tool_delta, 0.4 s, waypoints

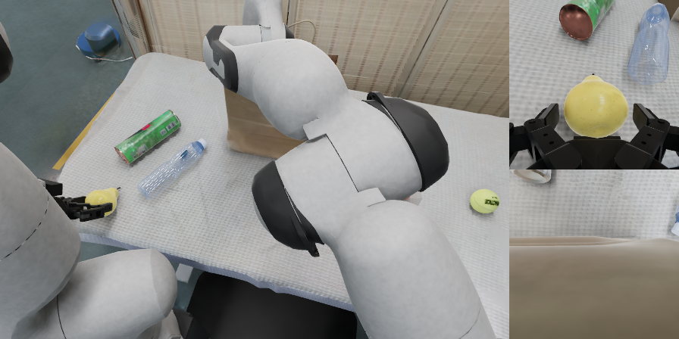R 13 689 628, -2 99 -11, -98 0 22, 47. L -407 763 388, 39 72 57, 92 -24 -33, 85. Camera 811, 1 84 54, 100 -1 0

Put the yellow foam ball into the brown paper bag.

R500500490500500500538 L500500500500500500456
